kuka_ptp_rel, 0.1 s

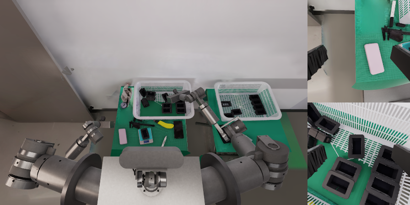R joints 138 -71 -124 -62 25 63 10, 660 -166 166, 57 28 -77, 42 -91 -2, 88. L joints 80 80 -57 -116 3 104 -47, 386 322 200, 39 -14 -91, -5 -99 13, 86. Camera -107 -2 1440, 48 -1 -88, 0 -100 1

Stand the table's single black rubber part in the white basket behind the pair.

R: PTP_REL {A1 -0.46, A2 0.90, A3 0.67, A4 -3.06, A5 -0.21, A6 2.45, A7 0.13}
R: GRIP(88.5)
L: GRIP(86.2)
